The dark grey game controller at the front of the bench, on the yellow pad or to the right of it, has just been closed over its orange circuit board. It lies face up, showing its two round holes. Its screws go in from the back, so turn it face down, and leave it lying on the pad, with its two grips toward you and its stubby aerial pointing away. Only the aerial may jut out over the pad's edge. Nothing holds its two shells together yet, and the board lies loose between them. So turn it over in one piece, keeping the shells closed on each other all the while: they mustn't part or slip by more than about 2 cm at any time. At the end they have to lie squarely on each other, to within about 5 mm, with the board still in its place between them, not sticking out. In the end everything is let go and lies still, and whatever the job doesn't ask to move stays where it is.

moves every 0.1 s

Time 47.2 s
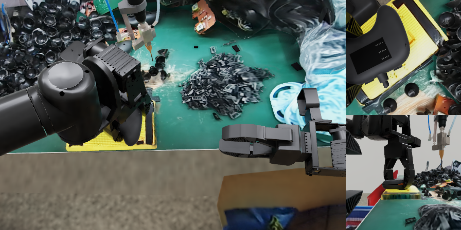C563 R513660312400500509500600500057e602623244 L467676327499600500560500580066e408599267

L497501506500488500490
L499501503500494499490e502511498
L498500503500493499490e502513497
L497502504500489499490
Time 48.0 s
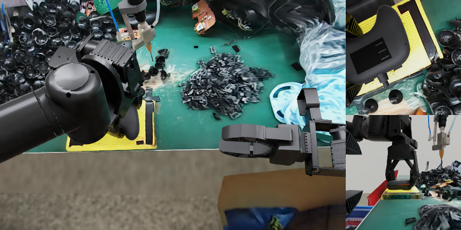C563 R513660312400500509500600500057e602623244 L466677329500600500541500591066e410603267

hold
L500502501
L500504503
L500505503
L500505502
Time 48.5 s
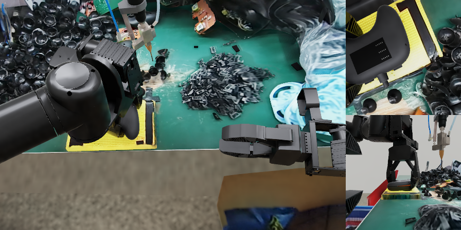C563 R513660312400500509500600500057e602623244 L465678330500600500541500591066e411604268

L500500500
L500500500
hold
hold
hold
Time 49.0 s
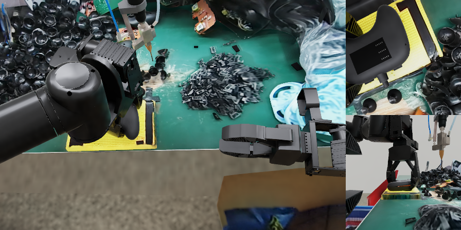C563 R513660312400500509500600500057e602623244 L465678330500600500541500591066e411604268

L500501500500500500518
L500500500500500500518
L500500500500500500515
L500500500500500500507
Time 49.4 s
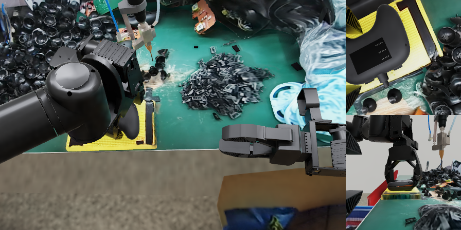C563 R513660312400500509500600500057e602623244 L466678330500600500541500591082e411604268

hold
hold
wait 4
L500496500
L500491500
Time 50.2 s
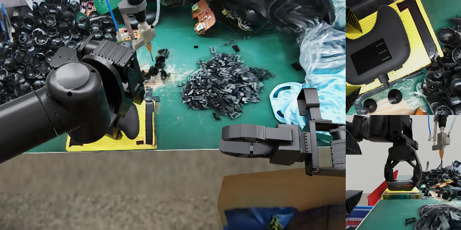C563 R513660312400500509500600500057e602623244 L466677330500600500541500591083e411603268

L500480501
L500471501
L501466502
L501465502e498490501
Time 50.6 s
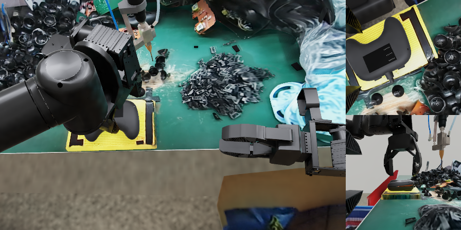C563 R513660312400500509500600500057e602623244 L465666329499600499541501591083e410599268

L501478502e499496501
L501492502
hold
hold
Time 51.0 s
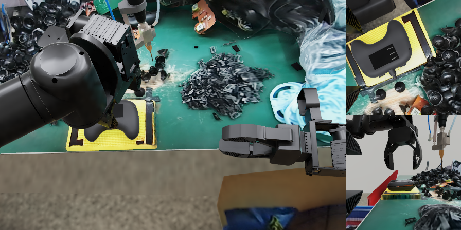C563 R513660312400500509500600500057e602623244 L466663330500600500541500591083e409599268

hold
hold
hold
hold
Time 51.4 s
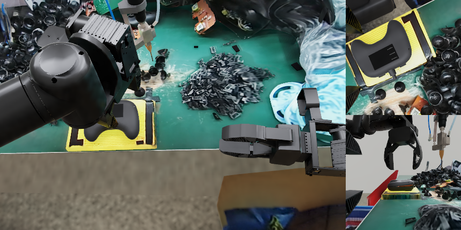C563 R513660312400500509500600500057e602623244 L466663330500600500541500591083e409599268

hold
hold
hold
hold
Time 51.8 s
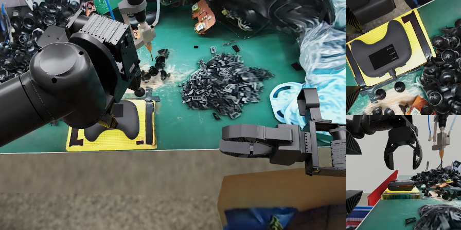C563 R513660312400500509500600500057e602623244 L466663330500600500541500591083e409599268

hold
hold
hold
hold
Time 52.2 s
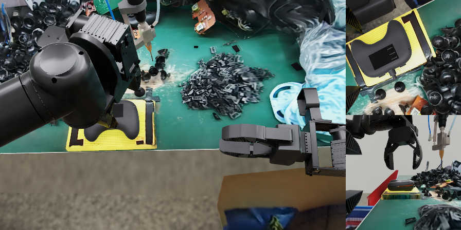C563 R513660312400500509500600500057e602623244 L466663330500600500541500591083e409599268

done
